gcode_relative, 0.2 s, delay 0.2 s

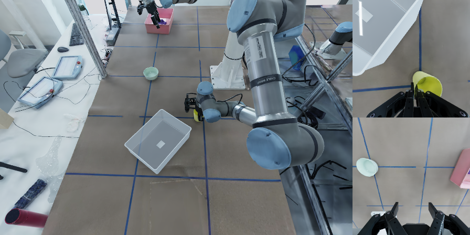R 539 -299 263, -34 0 -94, -1 -100 1, 87. L 241 435 67, 0 -13 -99, -1 -99 13, 4. Camera 350 1093 1018, 3 -57 -82, -100 -3 -2

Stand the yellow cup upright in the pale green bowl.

T1 G91 G1 X0.0 Y0.0 Z0.0 A0.0 B0.0 C0.0 S87.6
T2 G91 G1 X23.6 Y-25.8 Z26.2 A0.0 B0.0 C0.0 S0.1
